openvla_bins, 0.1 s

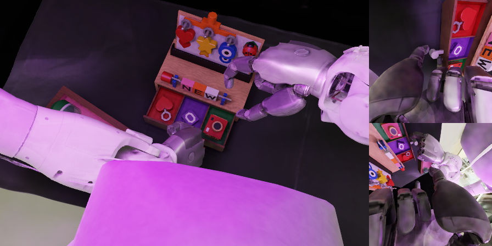R 94 -42 559, -48 38 79, 30 92 -26, 44, tips -52 -69 200, -49 -122 199, -26 -77 97, -6 -78 92, 12 -86 82. L -16 52 767, -20 -21 96, 92 -38 11, 35, tips -49 74 196, -46 120 196, -27 81 95, -5 83 90, 13 89 80. Camera 794, 0 -28 -96

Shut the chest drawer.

128 128 128 128 128 128 122 128 128 128 128 128 128 128 128 128 128 128 128 128 128 128 128 128 129 128 128 128 94 128 128 128 128 128 128 128 128 128 128 128 128 128 128 128
